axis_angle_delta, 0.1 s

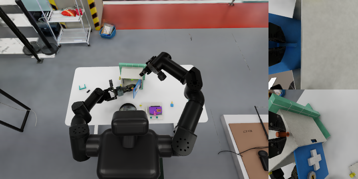R 607 -72 215, 28 38 -88, -79 61 1, 12. L 541 -25 120, 34 -94 0, 1 1 100, 8. Camera -122 -30 1256, 49 1 -87, 1 -100 -1

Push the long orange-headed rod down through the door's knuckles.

right position: -0.2 -0.2 -0.8; rotation: -0.48 -0.76 -0.44 0.4; gripper: 0.6
left position: 0.0 0.0 0.0; gripper: 0.0
